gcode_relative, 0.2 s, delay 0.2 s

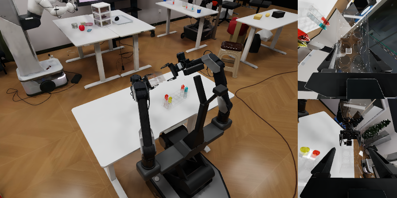R 381 -73 250, 4 99 -14, 72 7 69, 93. L 404 8 218, 8 -100 2, 73 7 68, 80. Camera -539 693 995, 64 -43 -64, -56 -83 0

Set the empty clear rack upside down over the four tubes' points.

T1 G91 G1 X0.1 Y-0.1 Z0.6 A0.1 B-0.3 C0.2 S93.6
T2 G91 G1 X0.0 Y0.0 Z0.0 A0.0 B0.0 C0.0 S38.8
